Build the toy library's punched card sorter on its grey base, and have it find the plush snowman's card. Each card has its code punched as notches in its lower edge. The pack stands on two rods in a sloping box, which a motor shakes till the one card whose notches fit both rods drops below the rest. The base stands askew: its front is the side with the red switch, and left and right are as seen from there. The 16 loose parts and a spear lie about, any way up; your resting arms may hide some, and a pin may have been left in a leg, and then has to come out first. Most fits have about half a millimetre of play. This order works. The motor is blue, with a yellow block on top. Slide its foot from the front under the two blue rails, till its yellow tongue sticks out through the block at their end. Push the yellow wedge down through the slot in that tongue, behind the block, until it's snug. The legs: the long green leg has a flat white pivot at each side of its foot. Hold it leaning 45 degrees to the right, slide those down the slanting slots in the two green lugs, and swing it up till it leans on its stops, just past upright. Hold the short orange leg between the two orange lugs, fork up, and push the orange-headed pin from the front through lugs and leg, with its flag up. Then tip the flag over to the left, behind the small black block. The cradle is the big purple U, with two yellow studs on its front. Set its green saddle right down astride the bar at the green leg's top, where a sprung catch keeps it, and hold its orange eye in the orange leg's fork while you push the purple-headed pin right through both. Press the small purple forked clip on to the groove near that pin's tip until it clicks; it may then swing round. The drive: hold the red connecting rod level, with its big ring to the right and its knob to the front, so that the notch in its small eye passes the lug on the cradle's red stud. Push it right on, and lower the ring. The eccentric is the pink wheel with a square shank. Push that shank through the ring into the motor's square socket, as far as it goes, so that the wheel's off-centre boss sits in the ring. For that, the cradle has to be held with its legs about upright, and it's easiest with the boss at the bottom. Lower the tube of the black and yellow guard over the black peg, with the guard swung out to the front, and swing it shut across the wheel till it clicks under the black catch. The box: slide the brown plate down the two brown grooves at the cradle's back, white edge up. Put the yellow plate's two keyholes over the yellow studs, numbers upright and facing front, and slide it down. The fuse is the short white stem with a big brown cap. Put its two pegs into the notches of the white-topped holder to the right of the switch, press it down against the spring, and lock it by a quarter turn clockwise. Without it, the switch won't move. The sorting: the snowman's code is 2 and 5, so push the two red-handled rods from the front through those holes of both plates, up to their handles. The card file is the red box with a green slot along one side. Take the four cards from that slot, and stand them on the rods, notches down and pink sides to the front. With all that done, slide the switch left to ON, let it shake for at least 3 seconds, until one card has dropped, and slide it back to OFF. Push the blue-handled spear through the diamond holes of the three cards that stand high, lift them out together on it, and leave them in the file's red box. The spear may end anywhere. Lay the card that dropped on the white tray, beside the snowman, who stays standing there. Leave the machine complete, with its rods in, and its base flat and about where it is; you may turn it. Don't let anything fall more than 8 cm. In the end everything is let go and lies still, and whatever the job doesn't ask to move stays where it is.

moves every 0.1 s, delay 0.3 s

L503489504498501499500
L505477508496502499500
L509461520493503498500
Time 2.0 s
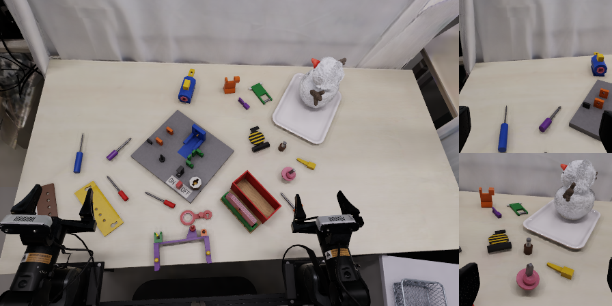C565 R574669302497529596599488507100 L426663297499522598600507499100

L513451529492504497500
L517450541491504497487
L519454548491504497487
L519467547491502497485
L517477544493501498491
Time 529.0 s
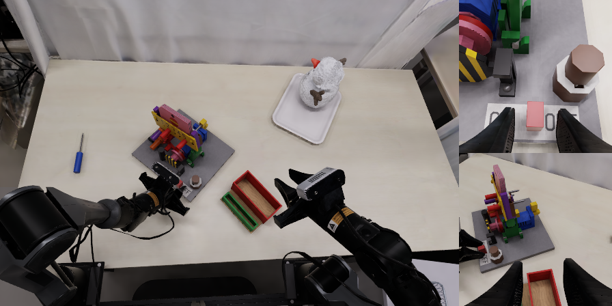C565 R543641302456555571584498554031 L485709317541572556580500440032

L502497504
L502497504
L502497504
L501498503
hold
hold
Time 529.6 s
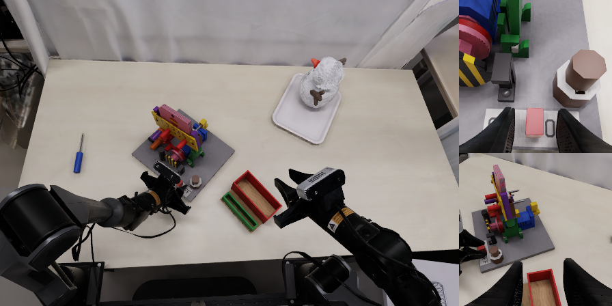C565 R543641302456555571584498554031 L486708318542571556580500440032

hold
hold
L500500500500500500468
L500500500500500500468
L500500500500500500484
L500500499500501500489
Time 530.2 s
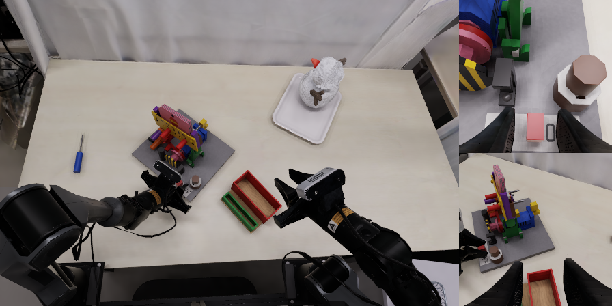C565 R543641302456555571584498554031 L486708318542571557580500441017

L500500499500501500489
L500500499500500500489
hold
hold
hold
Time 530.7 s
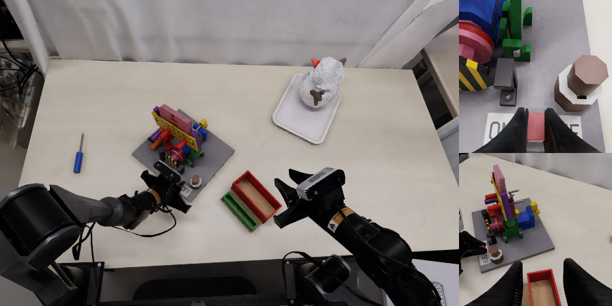C565 R543641302456555571584498554031 L486708318542571557580500441012

hold
L497500502
L495500504
L493500505
L492500506
L494500505
L495500504
L497500502
L497500502
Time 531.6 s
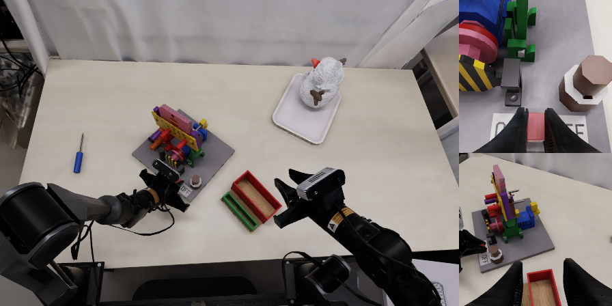C565 R543641302456555571584498554031 L485708319542571556580500440012

L497500502
L497500502
L498500501
hold
hold
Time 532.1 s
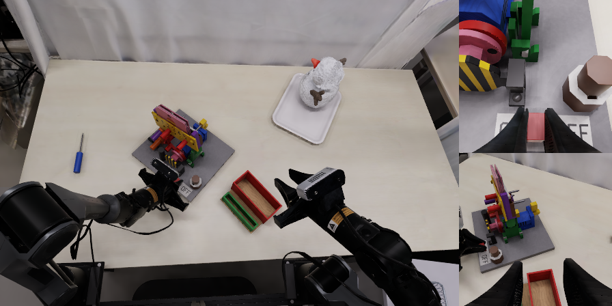C565 R543641302456555571584498554031 L484708319542571556580500440012

hold
hold
hold
hold
hold
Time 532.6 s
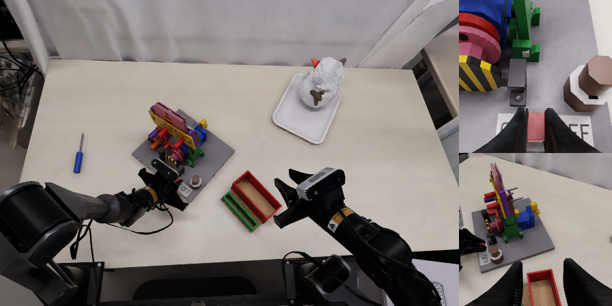C565 R543641302456555571584498554031 L484708319542571556580500440012

hold
hold
hold
hold
hold
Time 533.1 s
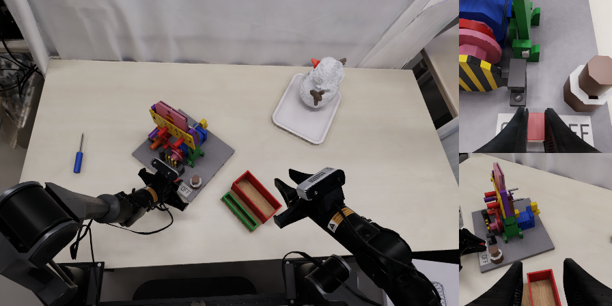C565 R543641302456555571584498554031 L484708319542571556580500440012

hold
hold
hold
hold
hold
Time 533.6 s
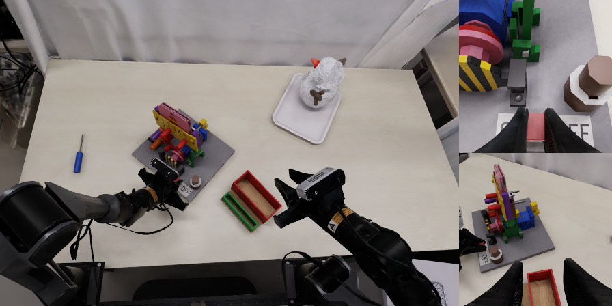C565 R543641302456555571584498554031 L484708319542571556580500440012

hold
hold
hold
hold
hold
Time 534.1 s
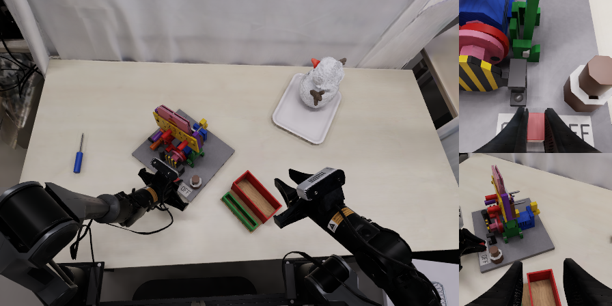C565 R543641302456555571584498554031 L484708319542571556580500440012

hold
hold
hold
hold
hold
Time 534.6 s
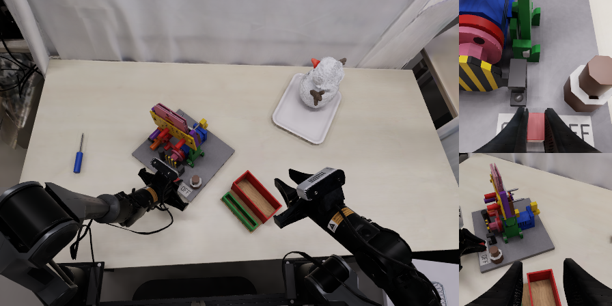C565 R543641302456555571584498554031 L484708319542571556580500440012

hold
hold
hold
hold
hold
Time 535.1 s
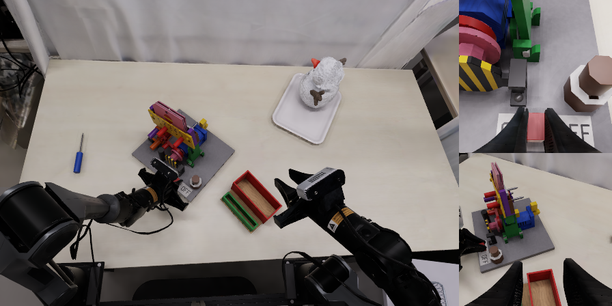C565 R543641302456555571584498554031 L484708319542571556580500440012

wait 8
L502500498
L504500497
L506500495
L508500493
L510500492
L509500492
L508500494
L506500495
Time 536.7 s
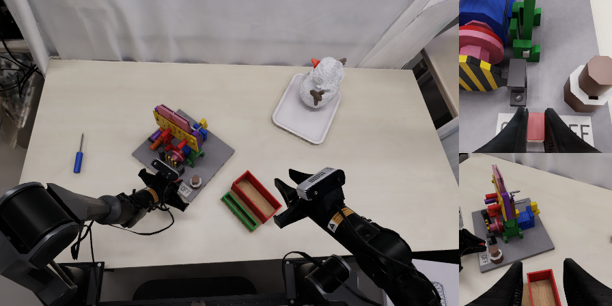C565 R543641302456555571584498554031 L485708319541571558581501441012

L506500495
L506500495
L506500496
L506500495
L506500495
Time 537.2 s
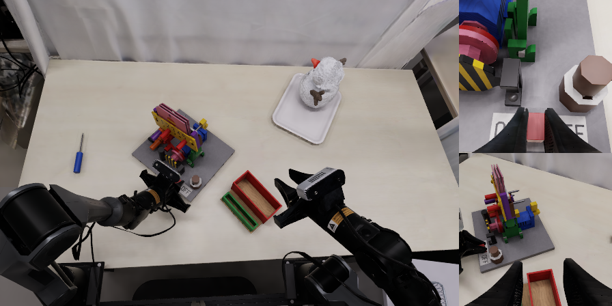C565 R543641302456555571584498554031 L485708319541571558581501441012

L505500496
L504500497
L504500497
L504500497
L503500497
L502500498
hold
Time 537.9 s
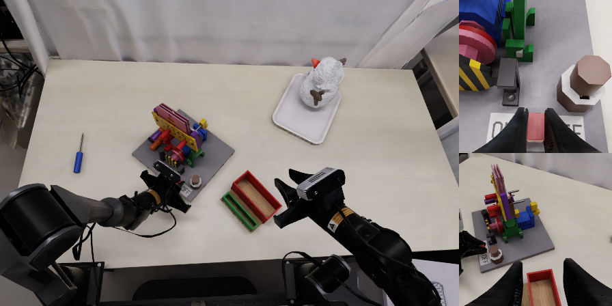C565 R543641302456555571584498554031 L486708318541571558581501441012

hold
L501500499499501500520
L501500499499501500520
L501500500500501500515
L500500503
L499499503
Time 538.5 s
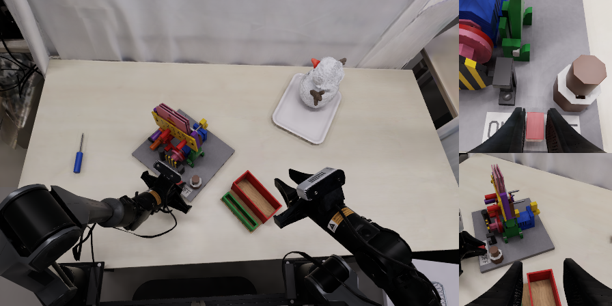C565 R543641302456555571584498554031 L486708317542572556581499441030

L499499503
L499500503
L500500502
hold
hold
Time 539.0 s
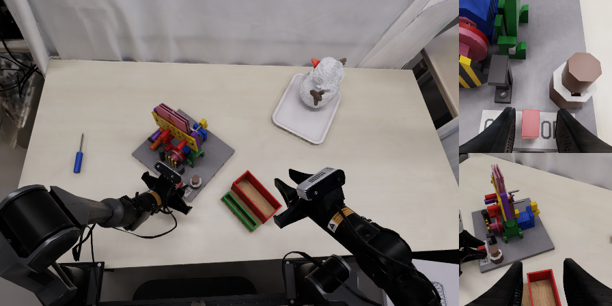C565 R543641302456555571584498554031 L487708317542571556580499441031

hold
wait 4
L495492494
L490485488
L477480490500497501500
L466480495500494502500
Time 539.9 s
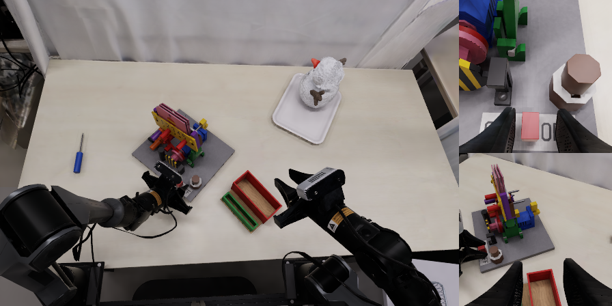C565 R543641302456555571584498554031 L487708317542571557580500440031

L473487498500494502500
L471495508500492501500
L468500516500491501500
L462501522500489501500
L475500514500493501500
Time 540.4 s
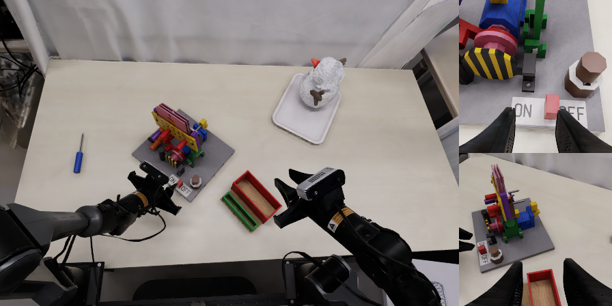C565 R543641302456555571584498554031 L478701316538570560583502444031

L475501513501492501500
L469502514501491501500
L461502517501489501500
L472503511500493501500
L472503509500493501506
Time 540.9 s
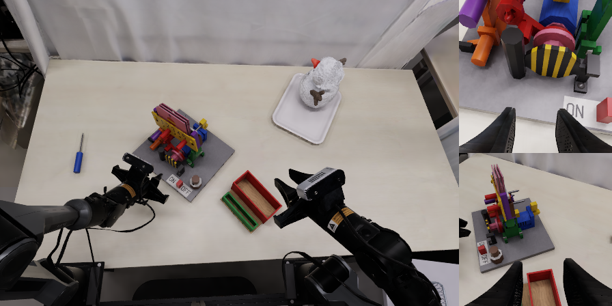C565 R543641302456555571584498554031 L465701323529570566590504457031

L467504509500491501506
L460504511500489501500
L472503507499492500500
L471503505499492500500
L466504504499491500500
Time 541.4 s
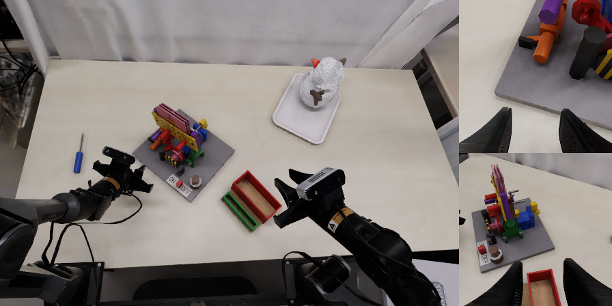C565 R543641302456555571584498554031 L449702329517569570595507470037

L458505505499489500500
L471504502499492500500
L471504500500492500500
L466504498500491500500
L458505498499488500500
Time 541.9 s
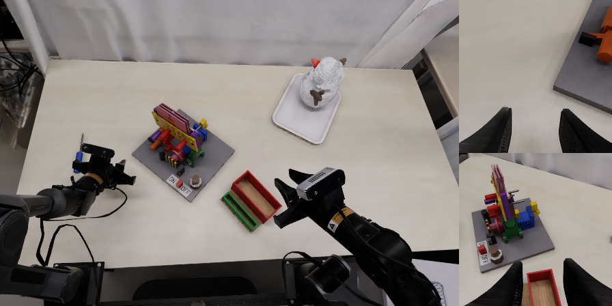C565 R543641302456555571584498554031 L436703332508569571598507482037

L471504498499492500500
L473504496499492500500
L473503495499492499500
L472503494499492499500
L476504494499493499500
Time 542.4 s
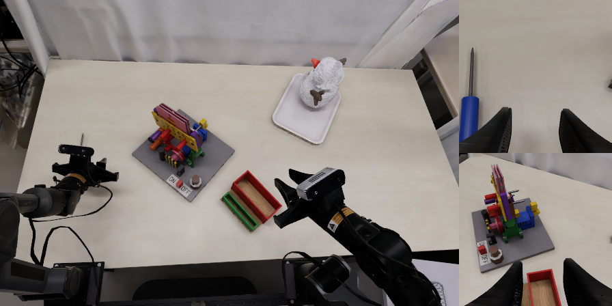C565 R543641302456555571584498554031 L423704332499569572599508493037

L484503495499495499500
L487503495500496499500
L489503495500497499500
L490503495499497499500
L491502495499497499500
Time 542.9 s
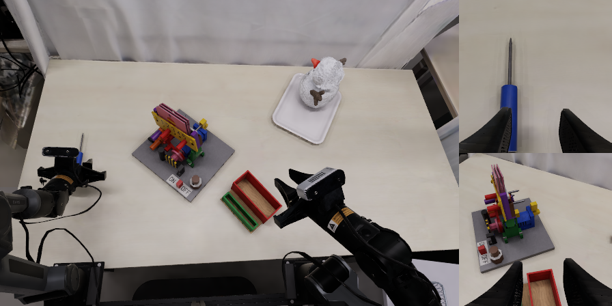C565 R543641302456555571584498554031 L413704330493569572600508503037

L491502495499497499500
L491503495499497499500
L492503495499497499500
L495503496
L498502496
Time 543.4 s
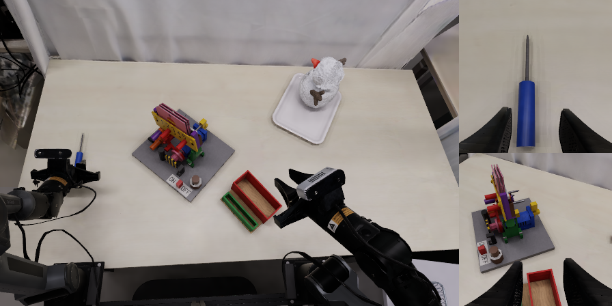C565 R543641302456555571584498554031 L409705329490569571599508506037

L499502497
L500502497
L500501498
L501501497
L501501498
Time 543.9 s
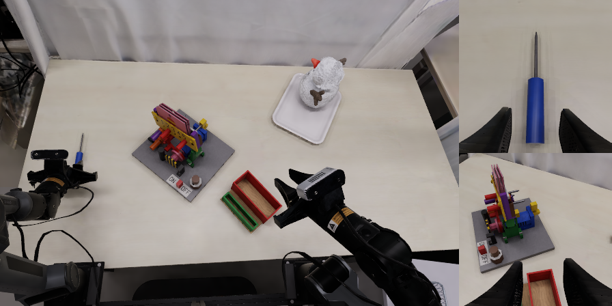C565 R543641302456555571584498554031 L408705329489570571599508507037

hold
hold
hold
L500507506
L500512511
